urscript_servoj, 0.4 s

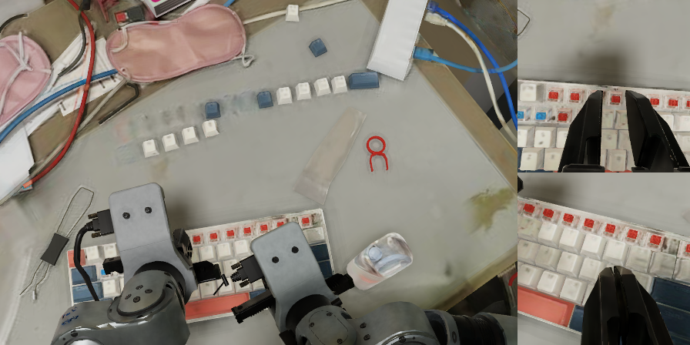R joints -22 -32 49 -39 73 32 -71, 208 -44 42, 67 16 -73, 15 -99 -9, 0. L joints -35 27 -28 -26 -102 49 85, 263 47 58, 55 -15 -82, -10 -99 11, 17. Camera 118 -5 715, 27 -9 -96, -31 -95 0
servoj([-0.3815, -0.5635, 0.8491, -0.6887, 1.2774, 0.5560, -1.2314]) # right
rq_move(255) # right
servoj([-0.6075, 0.4800, -0.4843, -0.4547, -1.7829, 0.8540, 1.4829]) # left
rq_move(203) # left

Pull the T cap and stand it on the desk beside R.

servoj([-0.3865, -0.5647, 0.8489, -0.6804, 1.3030, 0.5702, -1.2424]) # right
servoj([-0.4922, 0.5498, -0.4535, -0.5678, -1.7734, 0.8747, 1.4206]) # left
rq_move(204) # left
